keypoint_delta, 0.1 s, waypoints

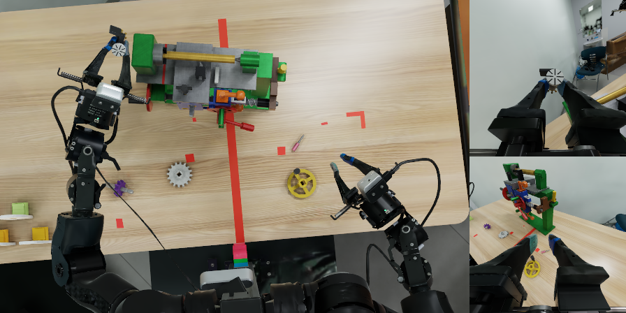R 207 1246 95, -61 26 75, 78 2 63, 19. L -205 1075 290, 32 -15 94, 89 37 -25, 14. Camera 1470, 0 100 8, 100 0 0

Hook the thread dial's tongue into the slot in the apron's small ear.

R500501500497499497504499503 L525512494508495494536503489
